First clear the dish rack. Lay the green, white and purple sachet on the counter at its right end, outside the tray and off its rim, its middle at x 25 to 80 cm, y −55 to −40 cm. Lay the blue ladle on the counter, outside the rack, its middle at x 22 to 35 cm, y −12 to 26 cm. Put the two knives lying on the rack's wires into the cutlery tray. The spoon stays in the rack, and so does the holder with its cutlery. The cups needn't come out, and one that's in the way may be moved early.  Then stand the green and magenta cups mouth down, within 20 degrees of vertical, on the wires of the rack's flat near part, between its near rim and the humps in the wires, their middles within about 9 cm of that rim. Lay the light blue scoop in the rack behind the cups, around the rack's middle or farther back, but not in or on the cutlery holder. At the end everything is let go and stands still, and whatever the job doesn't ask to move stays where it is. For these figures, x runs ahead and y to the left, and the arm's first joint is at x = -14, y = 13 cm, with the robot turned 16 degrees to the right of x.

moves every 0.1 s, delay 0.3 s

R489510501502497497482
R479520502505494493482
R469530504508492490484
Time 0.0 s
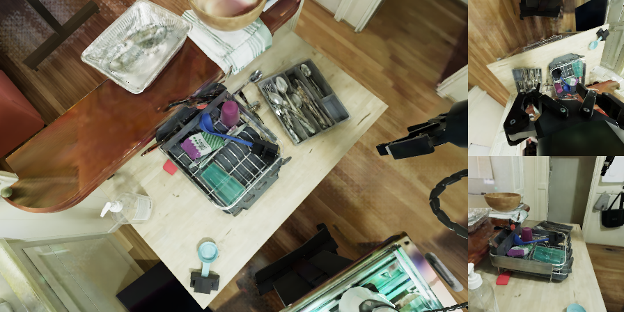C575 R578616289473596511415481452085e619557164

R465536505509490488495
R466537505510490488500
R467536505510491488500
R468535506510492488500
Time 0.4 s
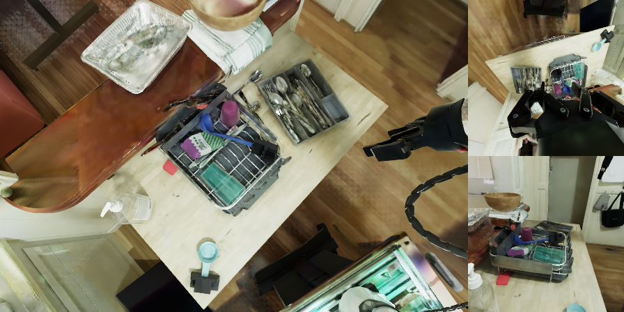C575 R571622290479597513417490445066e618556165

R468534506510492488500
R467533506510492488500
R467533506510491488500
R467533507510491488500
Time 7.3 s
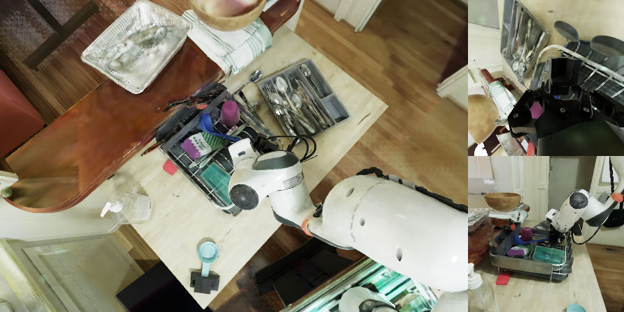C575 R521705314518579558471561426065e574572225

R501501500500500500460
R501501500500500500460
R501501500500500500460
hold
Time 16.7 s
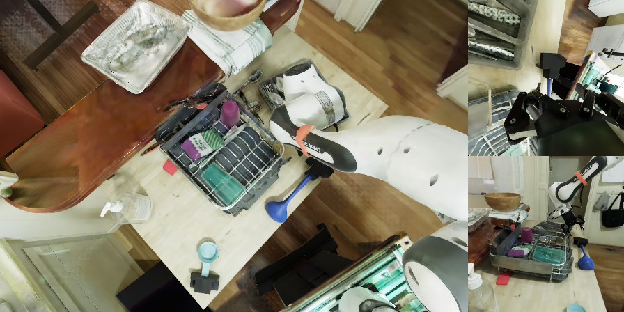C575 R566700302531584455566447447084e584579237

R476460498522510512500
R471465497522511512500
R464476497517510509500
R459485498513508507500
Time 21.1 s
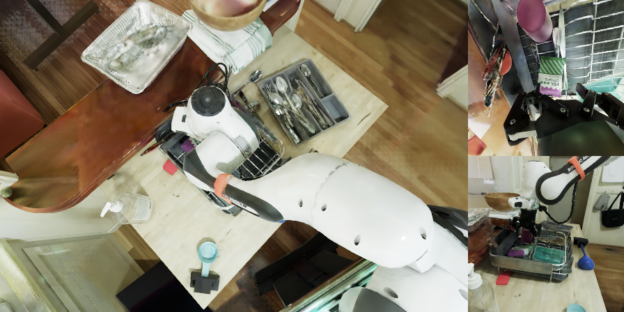C575 R476695314488599508558513419084e563584232

R494509509503503499500
R495509508
R496507505
R497504503
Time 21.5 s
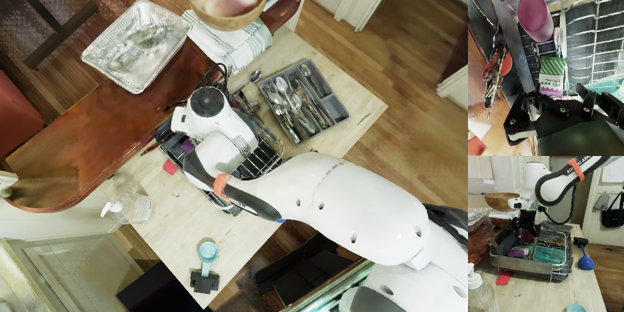C575 R475696315488599509557514419084e562586233

hold
R501498501
R502497500
R502498499
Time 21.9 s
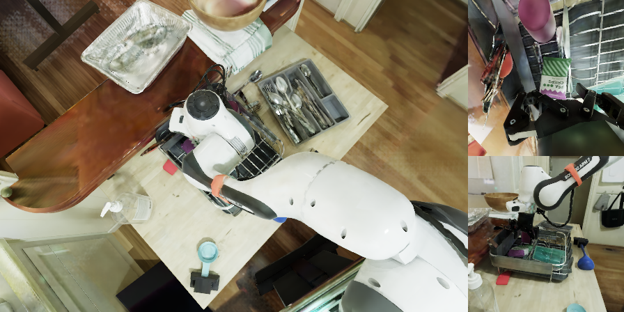C575 R474698317489599511556515418084e561588233

R502499498
R502499497
R502499497
R502499497
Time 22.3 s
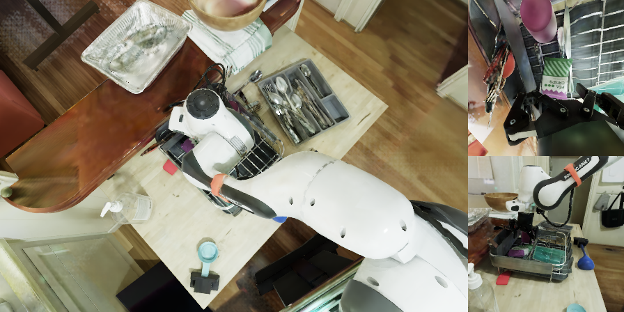C575 R474698317489599511555516418084e561588234

R502499497
R502499497
R500507500499498500500
R499516503
R498524504
R497530506
R495529508
R493525510
R492521511501497501500
R492517510501497501500
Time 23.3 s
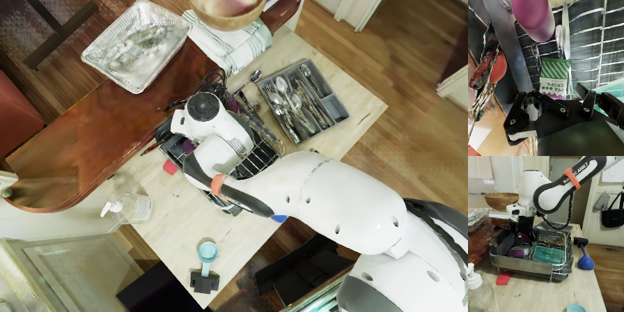C575 R475704316490599510556514418084e560590235

R492514510501498501500
R492513509501498502500
R492512509502498502500
R493513509502498501500
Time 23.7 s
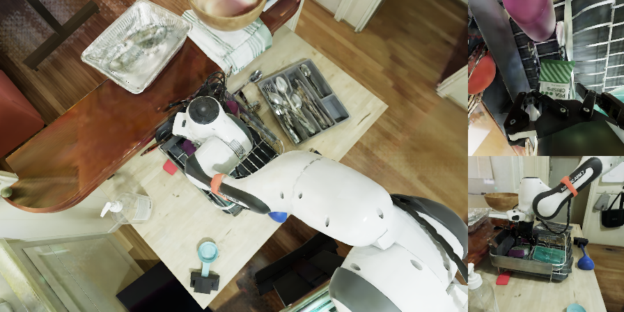C575 R474709317490599509556513418084e559593236

R494511508501498501500
R494509508
R494506508
R494505507
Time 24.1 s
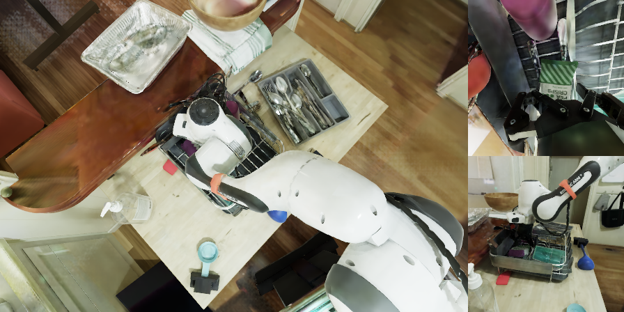C575 R474711317490599509556513418084e558595237

R494505507
R495505506501498501460
R495505506501498501460
R497504504501498501460
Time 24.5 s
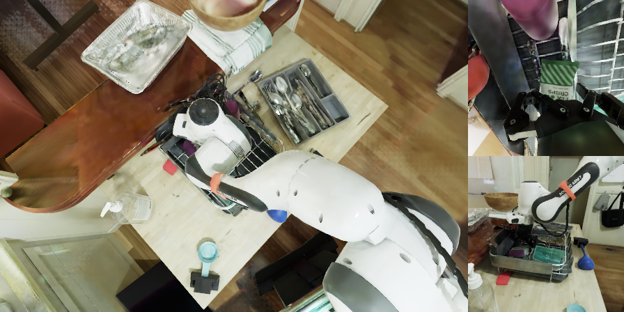C575 R473711318490599510556514418084e558596238

R498503502501499501460
R499503500500499500460
R501504498499500500460
R502505496499500499460
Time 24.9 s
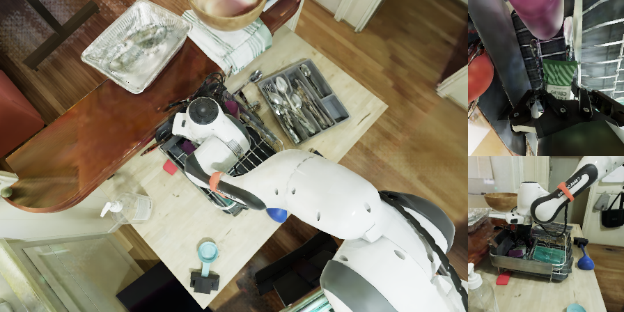C575 R472711320488599511557516419052e558597238

R502505496499500499467
R502504496499500499470
R502504496499500499470
R502504496499500499470
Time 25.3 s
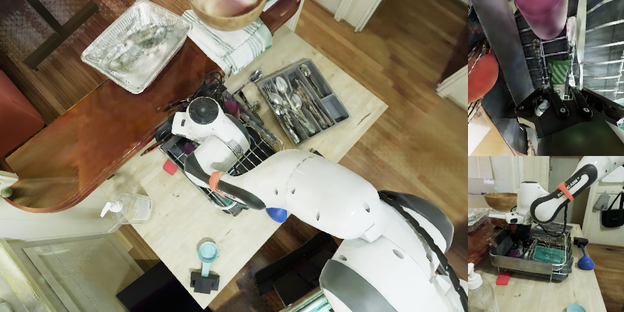C575 R472711320488599511557516420030e557597238

R502504496
R502504497
R502504497
R502503497
R502503497
R502503497
R502503497
R502503497
R502503497
R502503497
R502503497
R502503497
R502503497
R502503497
R502503497
R502503497
R502503497
R504489495
R506474494
R511456493498502500490
R517439492498504500490
R528423492498508500490
R527435490498508500490
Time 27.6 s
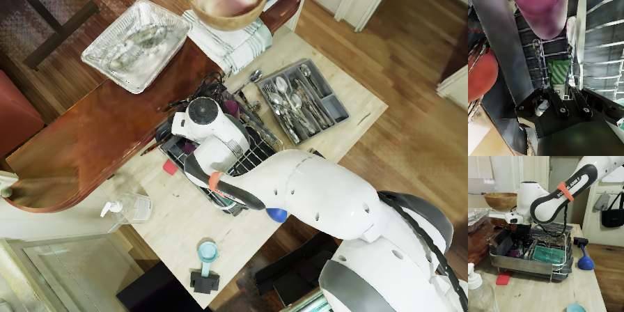C575 R472710320488599511557516420030e558595237

R535433489497511500490
R542445490496514500490
R549452494496517500490
R548460495496517500490
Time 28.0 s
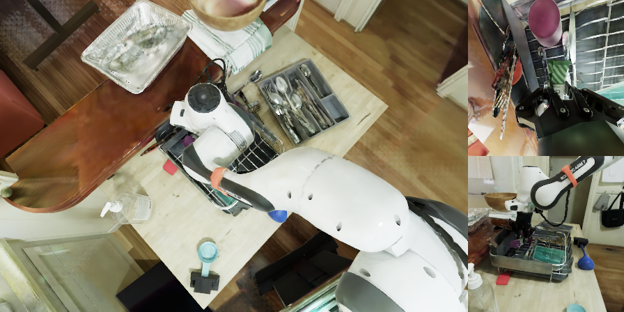C575 R475696321489599512555516418030e561589235

R550470498496519500490
R551477499496521500490
R548481499496520501490
R549484501496521501490
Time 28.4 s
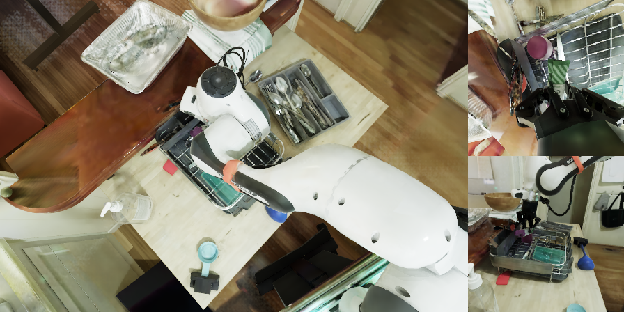C575 R485686324491599512544514411030e566582232

R550484502496521501490
R550485503497521501490
R551485503497521501490
R551485503497522502490
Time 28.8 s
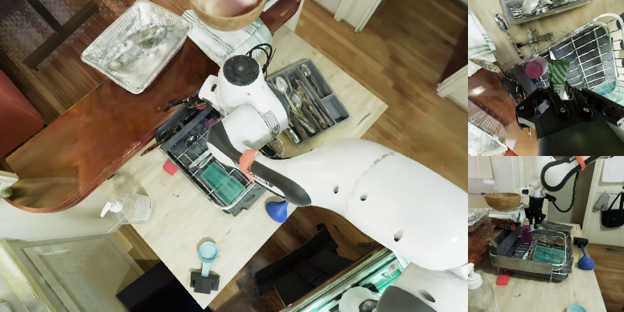C575 R500685329493599511526512404030e570579231

R549485502497521502490
R549485503496522502490
R549486503496522502490
R548486502496521502490
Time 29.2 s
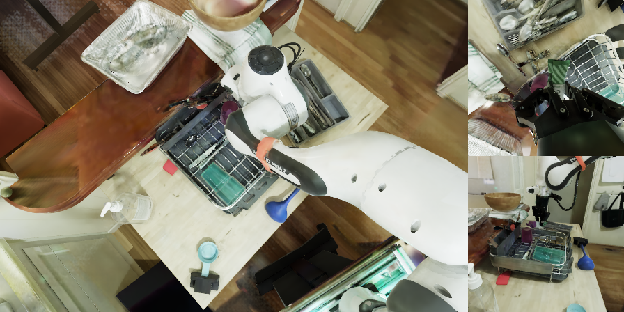C575 R514685334496599510508511401030e574577232

R548487502497521502490
R548488501497522502490
R546488501497522502490
R546490500497521502490
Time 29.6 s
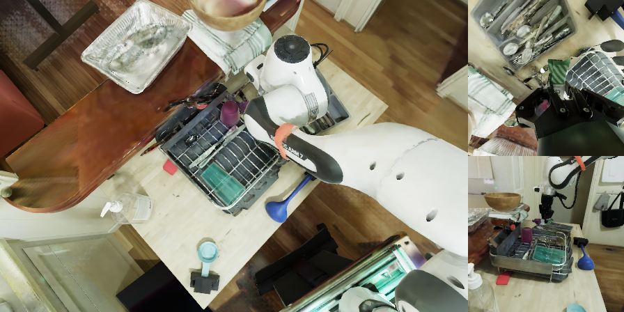C575 R527686340497600509490509401030e577577233

R546490501496520502490
R547492501496519502490
R547493502497517502490
R546495503497516503490
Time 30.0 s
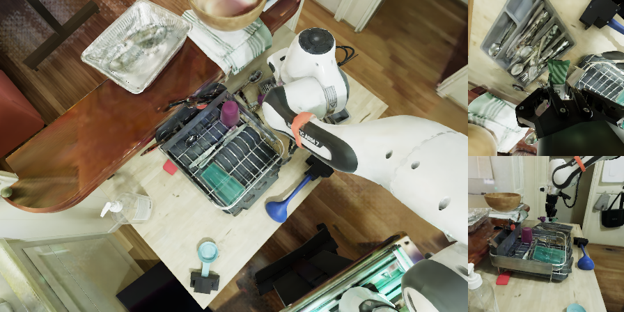C575 R541687344499600508472508404030e580577234

R545497504497515503490
R532497501498512503490
R532498502498512502490
R533499503498513502490
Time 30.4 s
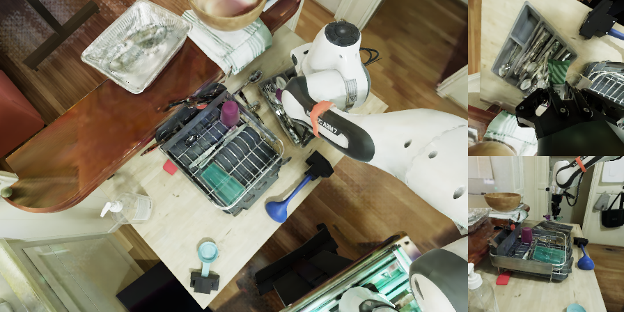C575 R556687348500600506460506409030e583577236

R538501505498514502490
R531499504498512503490
R532499506498512503490
R533499509499512503490
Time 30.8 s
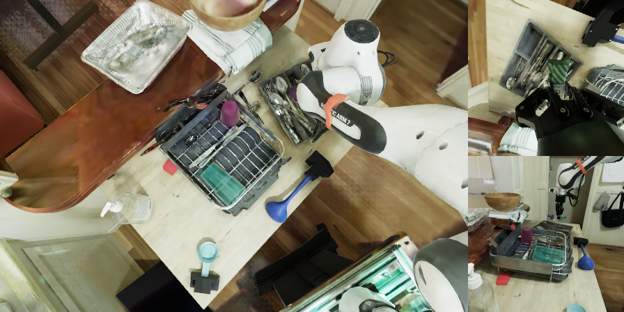C575 R567690349501600505452505413030e586578237

R538500511499513502490
R530499509499511502490
R531500510499512503490
R532500511499512503490
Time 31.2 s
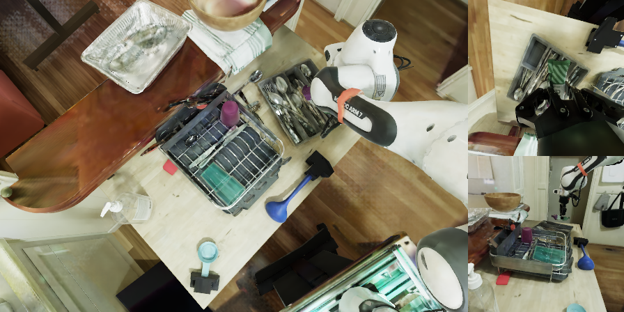C575 R578693351501600504444504417030e589579240

R537501513499514503490
R530499511499512503490
R531499511498512503490
R533500511498512503490
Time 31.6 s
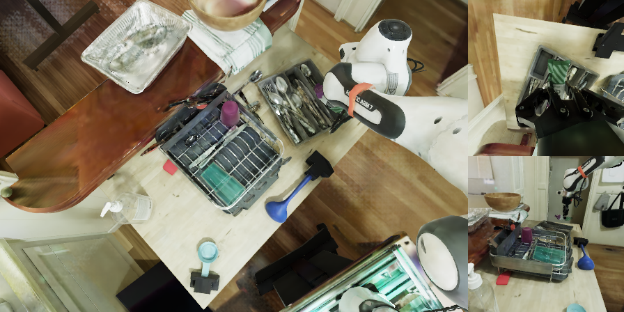C575 R588695354501600503439504421030e591581242

R537501513498513502490
R530499510499512502490
R531499511499512503490
R532500512498513503490
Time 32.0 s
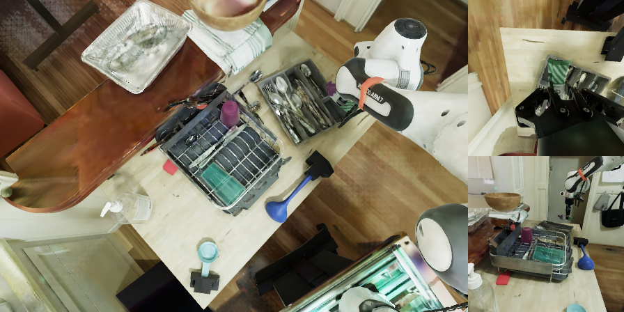C575 R600699357502600502431503427030e594585246

R538501513498514503490
R530499511499512503490
R531503512499512503490
R531506512499513503490
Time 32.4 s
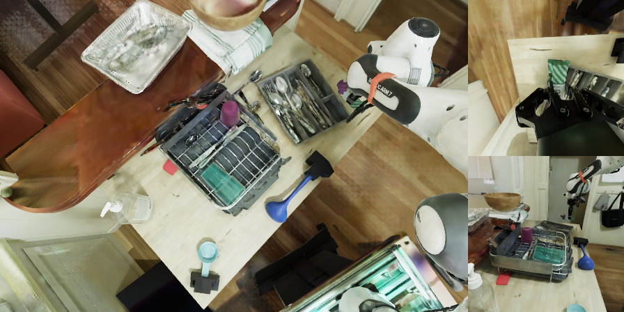C575 R611701360502600501425502434030e597589249

R535510513498515503490
R527506512499513503490
R520516510499510503490
R512522508499507503490
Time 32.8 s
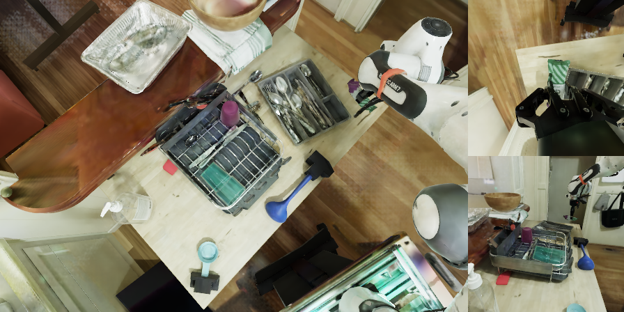C575 R621705362502600500419502441030e601594252

R507525507499505503490
R504520507500504503490
R502516508501504503490
R501511509502504503490
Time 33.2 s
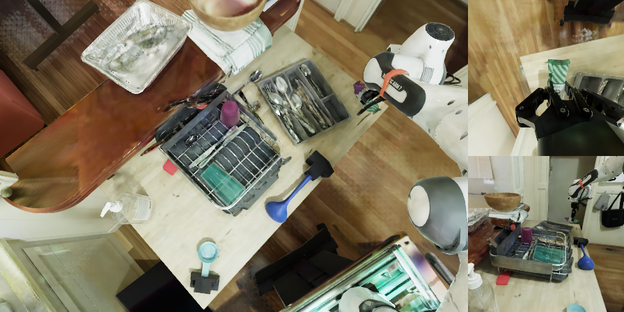C575 R627714363502600498417501444030e603601256

R500508509503504503490
R500504508503504503490
R499502508503504503490
R499500508503504503490
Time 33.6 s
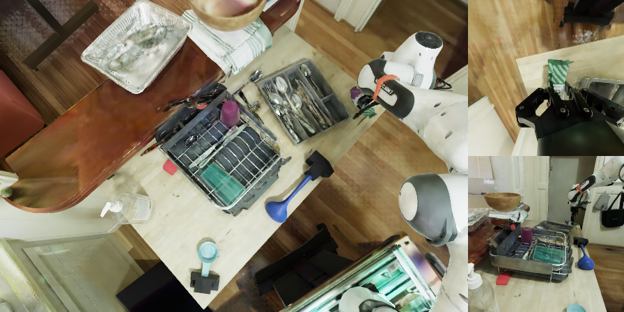C575 R628721363503600497417500445029e604606258

R499500508503504504490
R498500507502504504490
R498502507502504504490
R498501507502504504490
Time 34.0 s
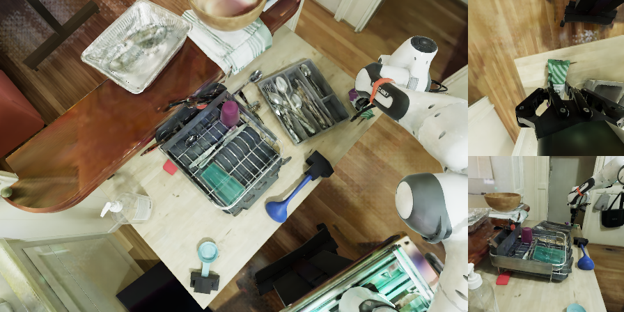C575 R628724364503600497417501445029e604608259

R498500506502504504490
R498500506502504504490
R498500505502504504490
R498500505502504504490
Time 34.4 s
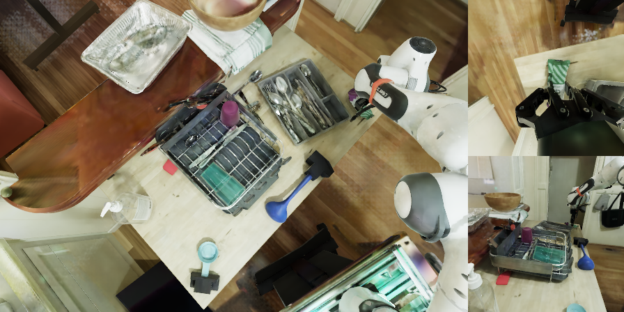C575 R628725364503600498417501445029e604609259

R498500505502504504490
R498500505502504503490
R499500504502503502490
R499500503
hold
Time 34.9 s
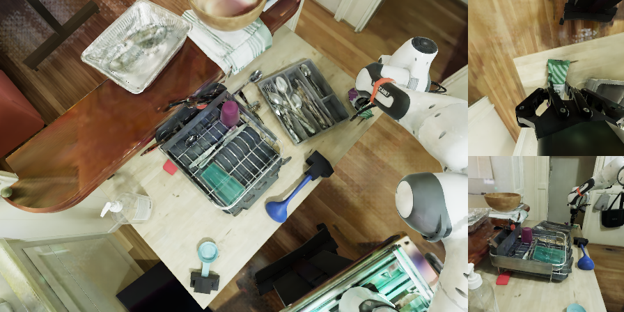C575 R628725365500600499416500446029e605609259

hold
hold
hold
hold
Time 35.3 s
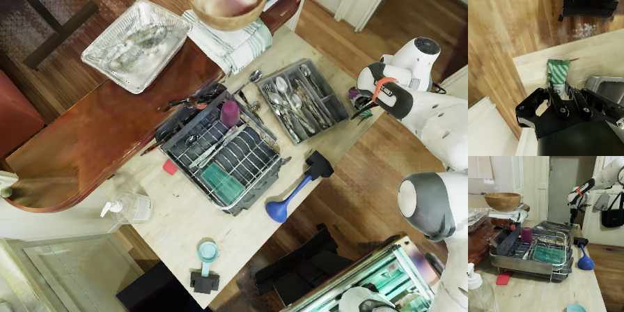C575 R628725366499600500415499448029e606609259

hold
R500499498499500500537
R500499498499500500537
R500499498499500500537
R500499498499500500528
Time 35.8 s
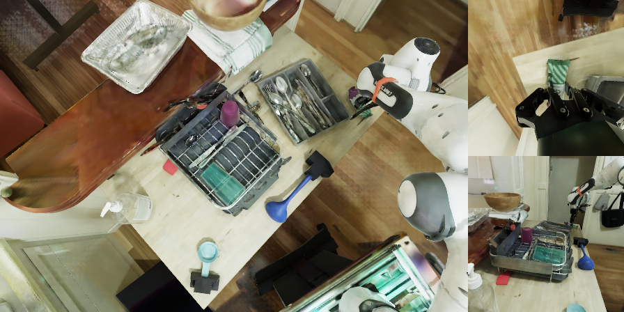C575 R628725366499600500415499448029e606609259

R500499499499500499519
R500497499499500499510
R500496500
R501496500
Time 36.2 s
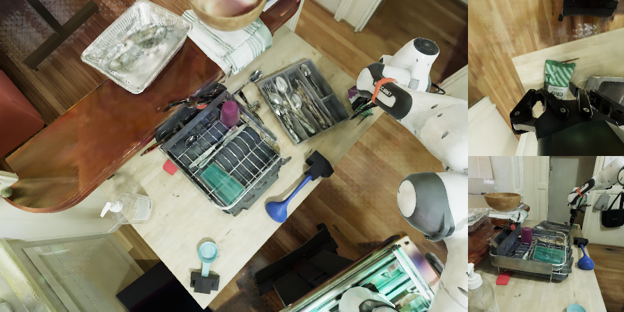C575 R627726365499600500415499448066e606609259

R502496499
R502497498
R502498498
R502498498
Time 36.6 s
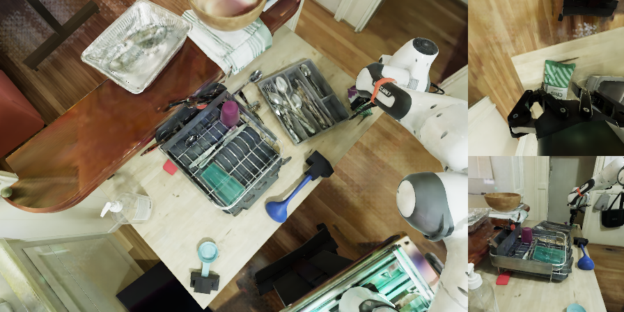C575 R627726366499600500415499448066e605610259

R501499498
R501482499
R501464499
R496442498
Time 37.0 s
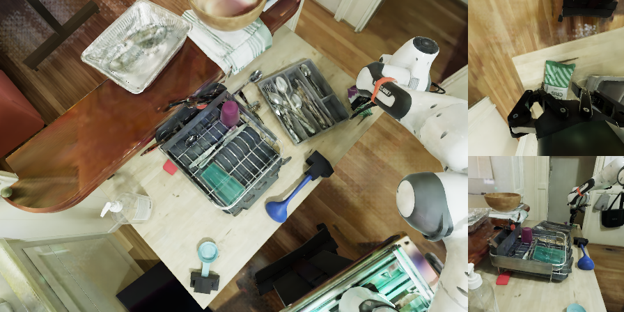C575 R627725366500600499415499448066e605609259

R492426496
R473428488500505501460
R456438481500510502460
R448459474500512502460
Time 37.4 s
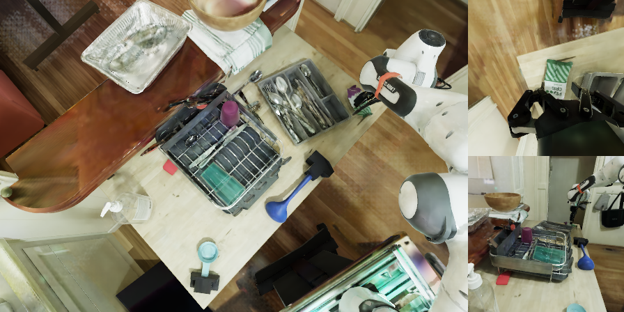C575 R627714367500600499415500448066e604604257

R447476470499512502469
R451486469499512502479
R466492474500509502489
R468491477501509502500
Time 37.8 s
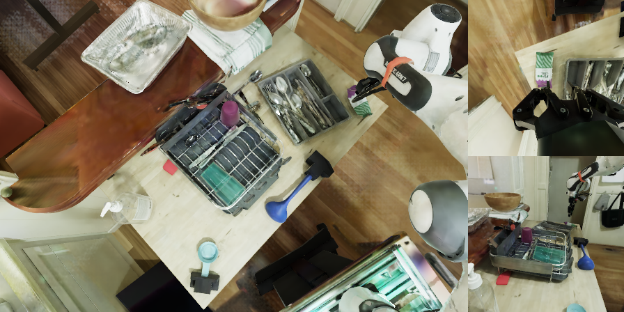C575 R616698366498600500410499456039e600595253

R467490479502510503500
R461488480503511503500
R466490483503509503500
R463489482503509503500
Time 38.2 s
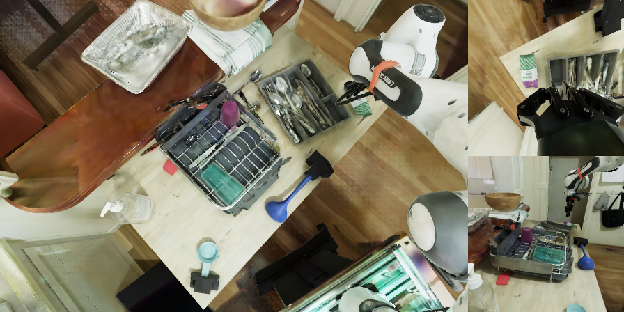C575 R602695360497600498406497466023e594588248

R462489481503510503500
R458488481503511504500
R466490483503509503500
R464489483503509504500
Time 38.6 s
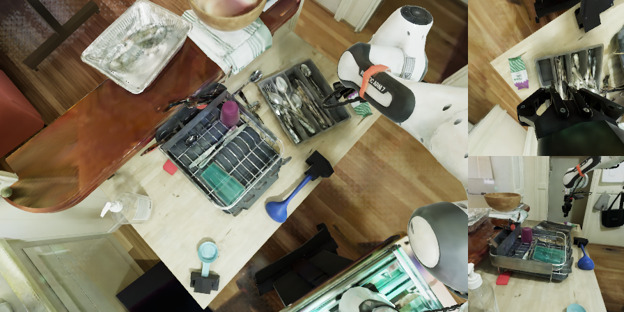C575 R591693356496600499403496475023e591584245

R463489482503510504500
R458488481503511504500
R466490483503509503500
R464490482503509503500
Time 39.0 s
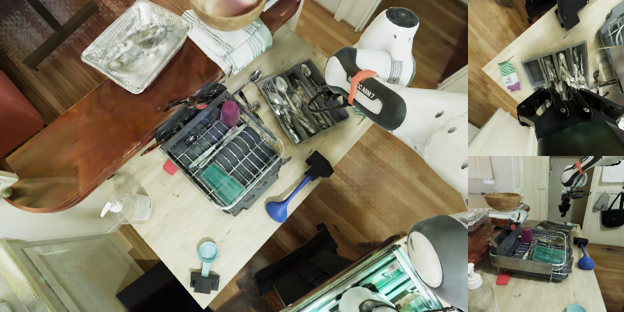C575 R580690353495600500401495484023e587581241

R463490482503510504500
R459490481503511504500
R467491483502509504500
R465492482502509504500
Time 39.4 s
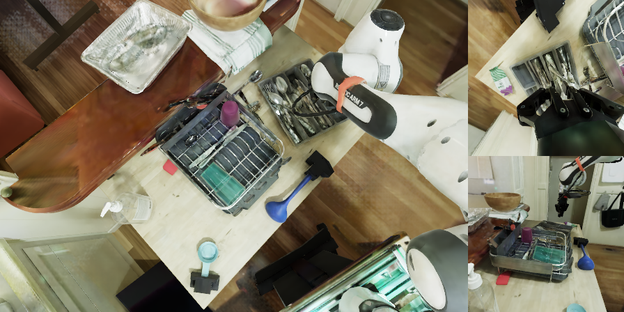C575 R568687349493600501400493493023e584578237

R464492481502510504500
R459492480503511504500
R467493482503509503500
R465494481503510504500
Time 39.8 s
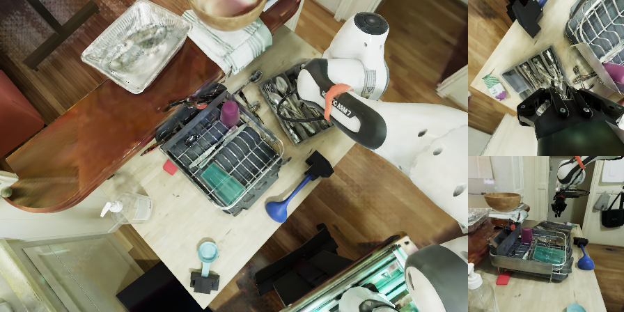C575 R557685346492600501400492503023e581576234

R464494480503512504500
R460494479502513504500
R468495481502511504500
R466496480502511504500
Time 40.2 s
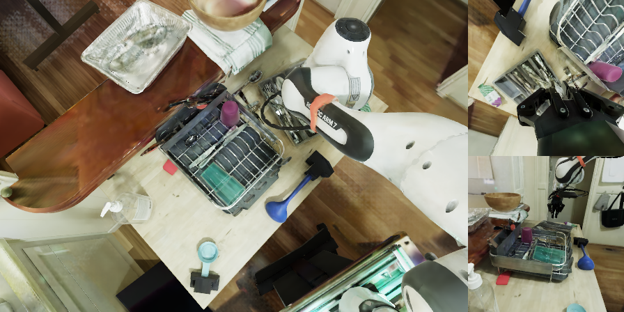C575 R546683342491600503401490513023e578575231

R465496480503513505500
R461496478503514505500
R468497480502511504500
R467497479502511504500
